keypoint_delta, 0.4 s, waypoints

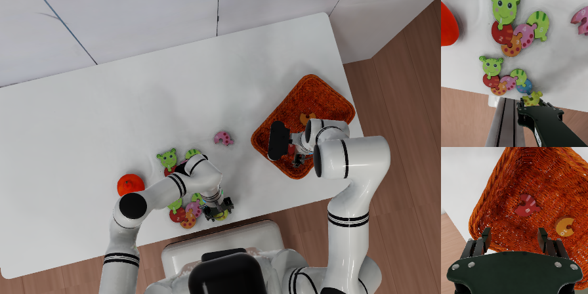R 223 1280 163, 0 100 1, 14 -1 99, 62. L 4 1376 -17, 14 94 -32, 90 1 43, 49. Camera 1417, 0 99 13, 100 0 0

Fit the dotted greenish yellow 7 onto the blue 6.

R500500500499500495500500504 L499509499491499494511500504
